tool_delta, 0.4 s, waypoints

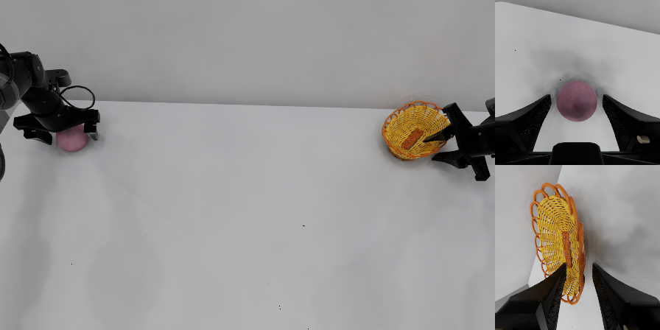R 388 598 506, -43 77 47, 50 64 -59, 37. L -383 613 552, -4 97 24, 99 0 14, 90. Camera 636, 0 79 61, 100 0 0

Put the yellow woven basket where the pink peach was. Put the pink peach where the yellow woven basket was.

R498497455500502503522 L501500452500500500507
